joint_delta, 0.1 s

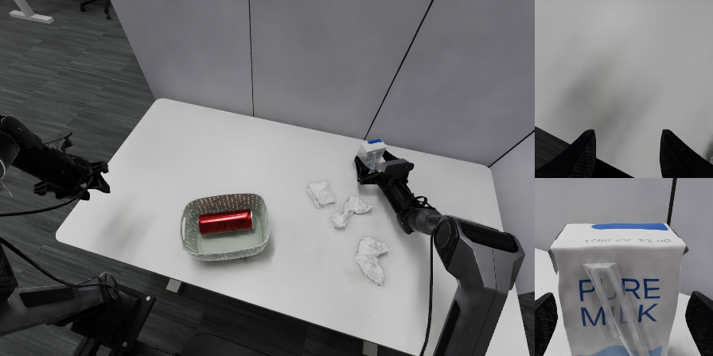R joints -1 144 -79 -38 -60 16, 581 -199 60, 85 52 -10, 52 -85 0, 85. L joints 42 75 -51 -12 66 14, 202 432 170, 15 -6 -99, 58 -80 14, 41. Camera 25 -39 703, 52 16 -84, 29 -96 0

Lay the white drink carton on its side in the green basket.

R505502497510507499489 L500500500500500500499
